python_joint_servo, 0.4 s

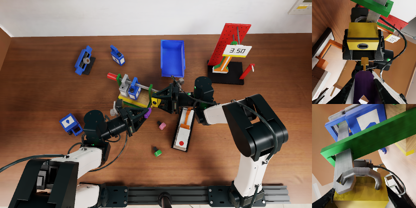R joints 19 121 48 58 -67 100, 346 40 114, 5 99 -9, -40 -7 -92, 44. L joints -6 86 14 57 54 -99, 283 80 142, 48 -87 -14, 39 7 92, 21. Camera 56 36 790, 37 1 -93, -1 -100 -1
right.servo_j([0.332, 2.106, 0.843, 1.018, -1.177, 1.748])
right.gripper.move(0.044)
left.servo_j([-0.098, 1.496, 0.236, 0.992, 0.945, -1.730])
left.gripper.move(0.021)

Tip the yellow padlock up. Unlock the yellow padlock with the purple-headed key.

right.servo_j([0.334, 2.106, 0.845, 1.022, -1.177, 1.745])
right.gripper.move(0.030)
left.servo_j([-0.132, 1.530, 0.255, 1.001, 0.887, -1.742])
left.gripper.move(0.009)
